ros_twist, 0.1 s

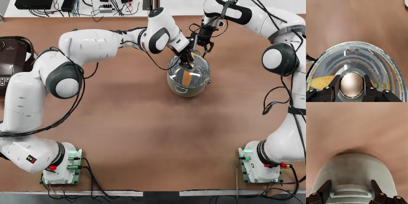R 580 -236 112, -50 24 -83, -43 -90 0, 74. L 453 -171 212, -15 -54 -83, -97 24 2, 46. Camera -96 20 1060, 36 2 -93, 0 -100 -2

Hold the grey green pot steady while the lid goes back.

right_twist: {linear: {x: 0.000, y: 0.000, z: 0.000}, angular: {x: 0.00, y: 0.00, z: 0.00}}
right_gripper: {position: 0.033}
left_twist: {linear: {x: -0.001, y: 0.000, z: -0.010}, angular: {x: -0.05, y: 0.00, z: 0.01}}
left_gripper: {position: 0.006}
